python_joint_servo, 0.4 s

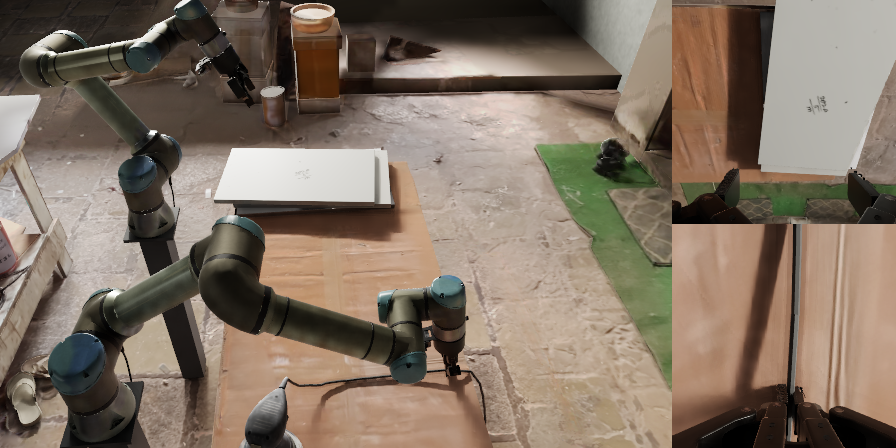R joints 84 -36 58 -122 -90 -6, 855 -311 16, 15 0 -99, 0 100 0, 6. L joints 73 -126 111 -103 -81 -14, 376 416 423, 47 2 -88, 1 100 3, 88. Camera 495 -1094 1212, 7 75 -65, 100 -9 0
right.servo_j([1.458, -0.622, 1.018, -2.130, -1.564, -0.099])
right.gripper.move(0.006)
left.servo_j([1.273, -2.194, 1.943, -1.792, -1.417, -0.240])
left.gripper.move(0.088)

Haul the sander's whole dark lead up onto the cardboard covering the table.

right.servo_j([1.457, -0.650, 1.037, -2.120, -1.563, -0.099])
right.gripper.move(0.000)
